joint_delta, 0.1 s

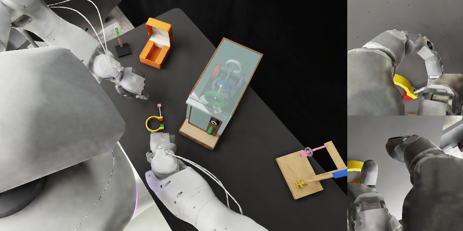R joints 85 -31 -37 108 -101 -12 -27, 268 25 56, -12 22 -97, -87 -49 0, 19, tips -46 -78 193, -43 -103 192, -23 -75 100, -5 -78 94, 15 -85 83. L joints 104 -55 -59 100 -117 -14 -10, 352 231 36, 3 5 -100, 83 -55 0, 12, tips -38 87 191, -38 106 191, -17 76 102, 2 79 96, 21 80 84. Camera 180 -208 948, 24 29 -93, 77 -64 0

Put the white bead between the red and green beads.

R500500500500500500500502t500500500i500500500 L471570540519541539433488
